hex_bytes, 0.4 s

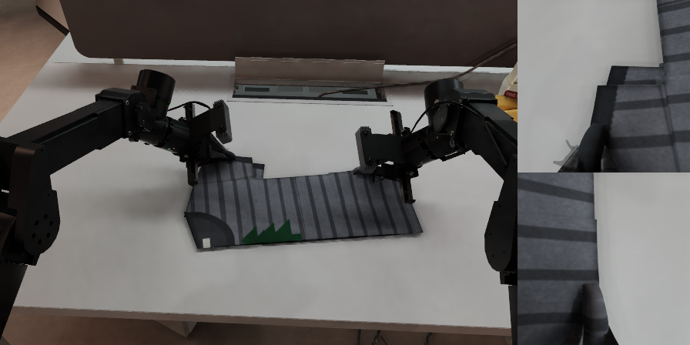R 214 578 597, -53 77 36, -1 -43 90, 12. L -71 571 631, 70 64 30, 10 32 -94, 12. Camera 608, 0 70 71, 100 0 0

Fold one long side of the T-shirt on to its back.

8C082D6A079C7B87C8FFF9EE7E1676800800800FFF
